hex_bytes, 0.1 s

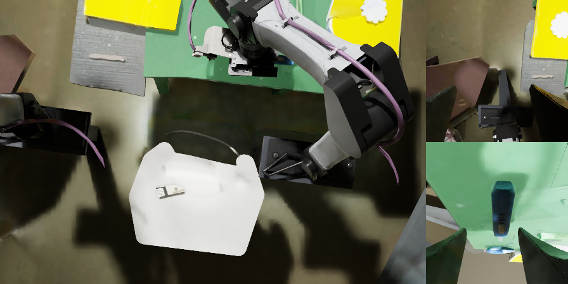R 209 826 186, 23 97 -8, 10 6 99, 61. L -320 541 322, 4 86 50, 100 1 -9, 87. Camera 1374, 9 100 0, 100 -9 0

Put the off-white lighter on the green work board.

8C777F7AB7EC8227C64C4800800800800800800000
